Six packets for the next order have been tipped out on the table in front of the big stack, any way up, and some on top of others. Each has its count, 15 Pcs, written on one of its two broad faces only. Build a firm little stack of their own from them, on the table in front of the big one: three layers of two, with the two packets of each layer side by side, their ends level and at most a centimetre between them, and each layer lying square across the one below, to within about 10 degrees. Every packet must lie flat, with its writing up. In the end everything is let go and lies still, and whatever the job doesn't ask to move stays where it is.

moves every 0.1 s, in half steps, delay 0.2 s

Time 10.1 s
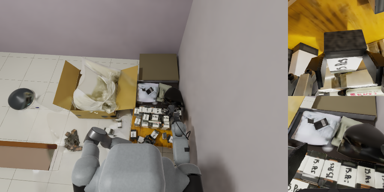C565 R549804371491560579599498512101e558758219 L518853314539576552420501560047e419740289

L496504499
L496504499
L496502499
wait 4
L500512500
L500520500500498502490
L498522500
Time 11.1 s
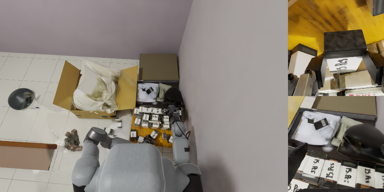C565 R549804371491560579599498512101e558758219 L518854314539576551420501560047e419740289

L502518500
L500516502e499514480
L500516502e499516478
L500516500
L499514504
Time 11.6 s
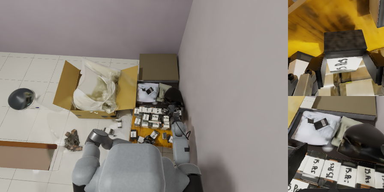C565 R549804371491560579599498512101e558758219 L518858313538577552419500559047e420742286

L503506504
L504500503
L504498501
L504498501
hold
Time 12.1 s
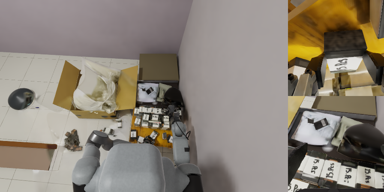C565 R549804371491560579599498512101e558758219 L517860314537577552419500559047e421743285

hold
hold
L500500500500500500540
L500500500500500500540
L498490498500500500540
L498480498500500500528
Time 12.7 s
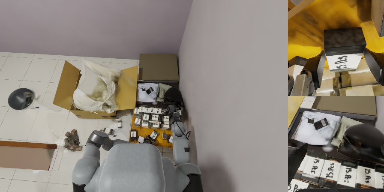C565 R549804371491560579599498512101e558758219 L518860314538577552419500559073e420743285

L496462497500500500515e473494498
L494448497500500500507e466490499
L499448494501514496500
L509452493503530494500
L506458501503534496500
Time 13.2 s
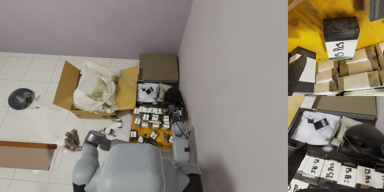C565 R549804371491560579599498512101e558758219 L517853313539576551420500560100e416741285

L512458502503536496500
L519458504503536496500
L515462506505536495500
L519464506505536493500
L517468506503534496500
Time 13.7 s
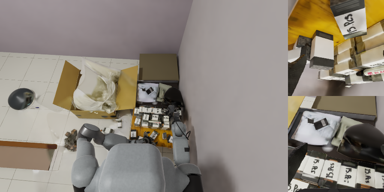C565 R549804371491560579599498512101e558758219 L523841312559572537445502584100e409730295

L521468509503534496500
L523468509505536495500
L526474511505536495500
L528476512505534495500
L522488513506526497500
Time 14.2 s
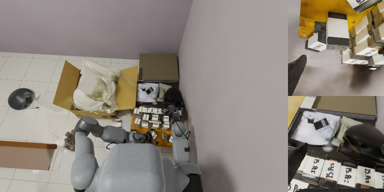C565 R549804371491560579599498512101e558758219 L531833311572567517475503597100e409721303

L512500513504516499500
L509508507502514500500e508504501
L509506505502514500500e508506501
L511506509502512498500
L507504505500508498500
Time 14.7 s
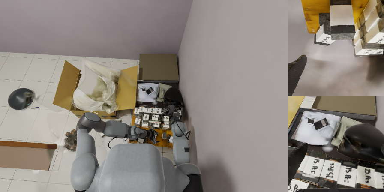C565 R549804371491560579599498512101e558758219 L535831313576565505493500600100e413718306

L499504506
L497502504
hold
hold
hold
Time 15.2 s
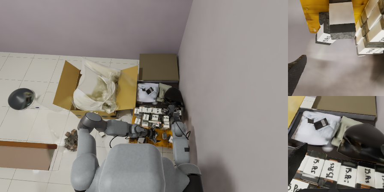C565 R549804371491560579599498512101e558758219 L537832313577564503496500600100e414719307

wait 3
R489504493499498506500e497500496
R456510474497494521500e494498483
R416512445493488539500e487494465
R384502421489482554500e479490450
R374476406491480566500e476488441
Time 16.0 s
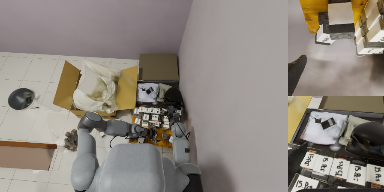C565 R539805366478560577598514517101e556758215 L536832313577564503496500600100e414719307

R375442398496480573500e473482433
R391414396500482577500e472478429
R416388400504486576500e473474431
R448380412507490568500e473474437
R474386427508494557500e477476447
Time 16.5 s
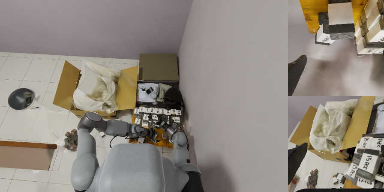C565 R509787341433530568563570532101e551754201 L536832313577564503496500600100e414719307

R491406445508496543500e483480460
R499442466505498526500e491486475
R502478488501500510500e496494488
R502496498
hold
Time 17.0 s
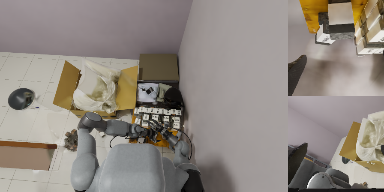C565 R505767329425502566536585539101e547750192 L536832313577564503496500600100e415719307

hold
hold
L512528500500500500478
L522552501500500500478
L526560497500500500484
L514540498
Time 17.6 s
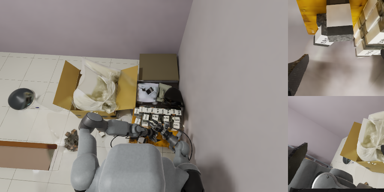C565 R505767329425502566536585538101e547749192 L539836314577564503496500600082e417721306

L510534501e513532478
L512532500e511534476
L514530498
L514522500
L510518501
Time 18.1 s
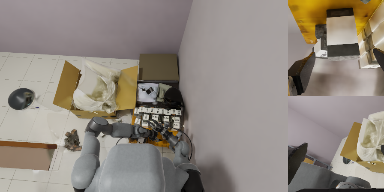C565 R505767329425502566536585538101e547749192 L542845314576564503496500600079e423729302

L510516499
L508514499e504522481
L510514499e501522480
L508514501
L506512499
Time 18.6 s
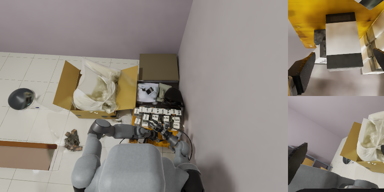C565 R505767329425502566536585538101e547749192 L544849314577564503497500600079e426732300

L506504497
L504500497
L504498497
L504498497
L504498497
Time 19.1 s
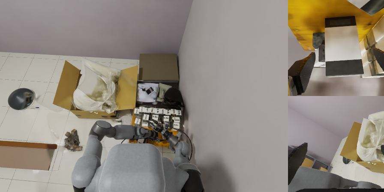C565 R505767329425502566536585538101e547749192 L544851314577564503496500600079e427734298

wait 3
L502500498500498500460
L500500498500498500460
L498500498500500502461
L496500503500500502480
L496500503500500500487e490508489
L496500503500500500487e488510487
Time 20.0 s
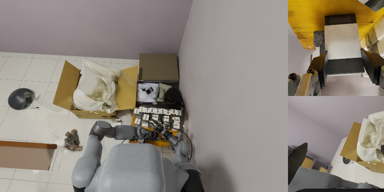C565 R505767329425502566536585538101e547749192 L545850314576564503496500600043e426734298

L494486503500498500487
L494470501
L494444501
L496426501
L500402502
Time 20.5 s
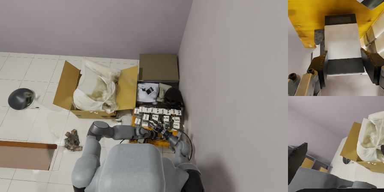C565 R505767329425502566536585538101e547749192 L542846314576565503495500600043e421732298

L500388502e439460512
L504422503e460478503
L508462503
L504492499
L500496502
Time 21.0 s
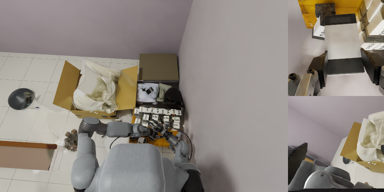C565 R506767329425502566536585538101e547749192 L542829314576565503496500600043e412725301

L501498504
L501498504
hold
hold
hold
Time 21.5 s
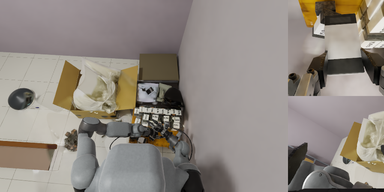C565 R506767329425502566536585538101e547749192 L542828314576564503496500600043e411725301

hold
L484488516504502497490e484490500
L446458552511506492490e448466501
L401422590520510487490e407436498
L375396606528514486490e388418489
L379398587527516490490e397420482
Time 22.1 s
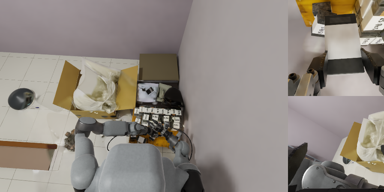C565 R506767329425502566536585538101e547749192 L532821321580560504501493600043e404720300

L420424551519514493490e433444483
L470462520510506497490e473474494
L500488500
L505496495
hold
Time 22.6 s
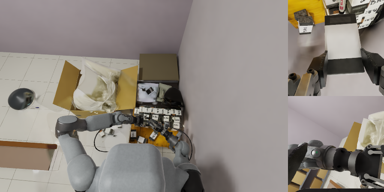C565 R506767329425502566536585538101e547749192 L515807333583556505508479597043e387708297

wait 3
L494480503504504497490e494486503
L476434513513512492490e474452501
L451380523524520485490e451412496
L434344519532526482490e437388484
L431340497532530482490e438386472
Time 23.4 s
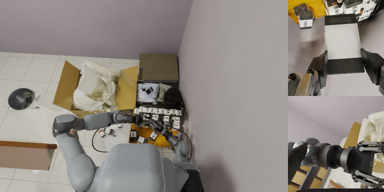C565 R506767329425502566536585538101e547749192 L511794335587550502515470594043e383700297

L443360481526526484490e449406466
L463410481515516490490e466438472
L485462490506506497490e486474488
L495494495
hold
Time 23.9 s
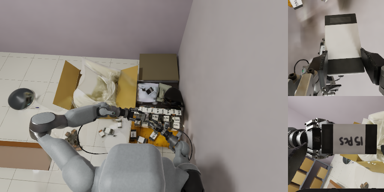C565 R506767329425502566536585538101e547749192 L500766333592540495526451583043e373681292

hold
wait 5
L501498496500502498490
L505494489
L516496484
L524496481
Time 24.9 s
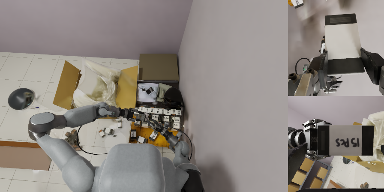C565 R506767329425502566536585538101e547749192 L499766332592539494527451583043e372680292

L526496480
L524496485
L520496487e502514500
L517496490e500514498
L515496490
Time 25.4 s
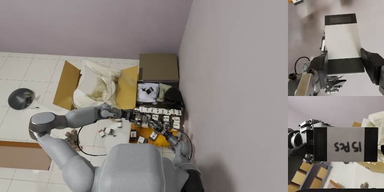C565 R506767329425502566536585538101e547749192 L504765328592540494527451583043e373681292

L515498490
L517496490
L513496492
L506498497
hold
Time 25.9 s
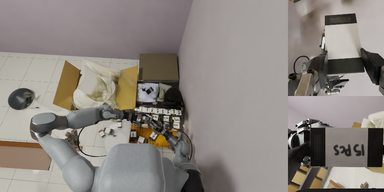C565 R506767329425502566536585538101e547749192 L507764326592540494527451583043e373682292

hold
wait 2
R500500500500500500469
R500500500500500500469
R500500500500500500476
R498498498500500500483
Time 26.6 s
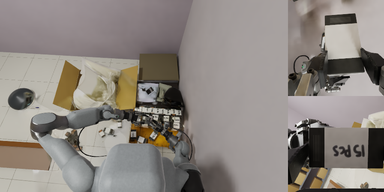C565 R506768329425503566537585538087e547749192 L507764326592539494527451583043e373682292

R498498498500500500483
R498498498502500500483
hold
hold
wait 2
L500500500500500498536
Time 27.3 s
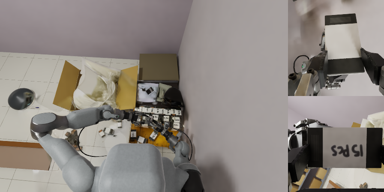C565 R506767329425502567537585538087e547749192 L507764326592539494527451583043e373682292

L500500500500500498536
L487488496500500500528
R504502503 L477476491500500500510
R504502503 L454452488
R504502501 L439436480
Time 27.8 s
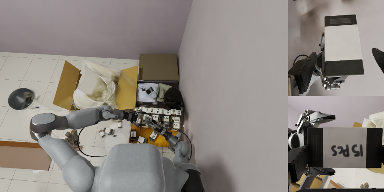C565 R505767329425502566536585539087e547749192 L505763326592539494526451583077e371681290

L460454489458482502500
L489480495414464504500
L501498492400460507500
L499502496400460507500
L500500498400460505500
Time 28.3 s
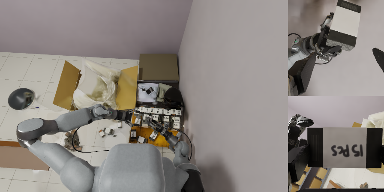C565 R505767329425502566536585539087e547749192 L497755324592539495506500600078e366676283

L498502498400460507500
L498502498400458507500
L500500500400458507500
L482528498440472516500
L466556499481488525500
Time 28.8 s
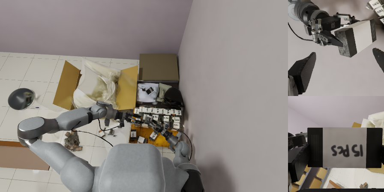C565 R505767329425502566537585539087e547749192 L497755324592538494470580553078e366675284

L465554497493492523500
L473554496493492521500
L477564497493492523500
L479568497493494523500
L483570494491494523500
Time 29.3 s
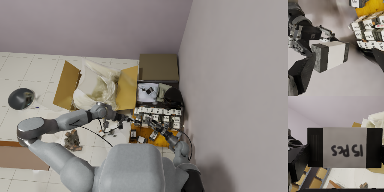C565 R505767329425502566537585539087e547749192 L490770324582557497449576540078e367675285

L482574498491492525500
L482572498493492525500e527496537
L482572498493492523500e529496538
L480574499491492525500
L480572501491492525500
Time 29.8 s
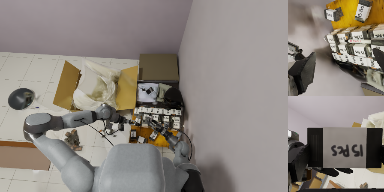C565 R505767329425502566537585539087e547749192 L485787323569573497431566530078e372676292

L484572500493494525500
L482574500493492525500
L484574500493492523500
L482574498491492525500
L482576500491492525500
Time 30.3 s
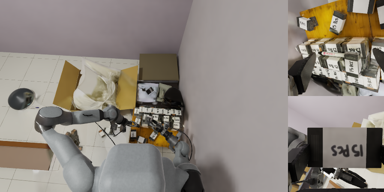C565 R505767329425502566537585539087e547749192 L481805323551586495416551521078e382679301

L484574502493494525500
L482576500493492525500
L484576500493492525500
L482576500493492525500
L482576502493492525500
